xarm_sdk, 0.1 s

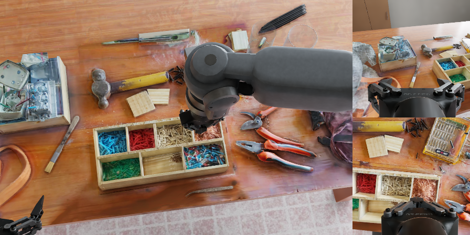R 407 -48 84, 0 1 -100, 10 -99 -1, 1. L 304 335 159, 79 -22 -57, -26 -96 1, 102. Camera 107 45 986, 35 -5 -93, -13 -99 0
right.set_servo_cartesian([406.9, -47.7, 83.6, -179.4, -0.1, 6.0])
right.set_gripper_position(11)
left.set_servo_cartesian([303.6, 335.4, 158.6, 178.7, -55.4, -14.2])
left.set_gripper_position(850)

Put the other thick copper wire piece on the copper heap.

right.set_servo_cartesian([413.6, -59.6, 72.5, -179.7, -0.3, 5.7])
right.set_gripper_position(0)
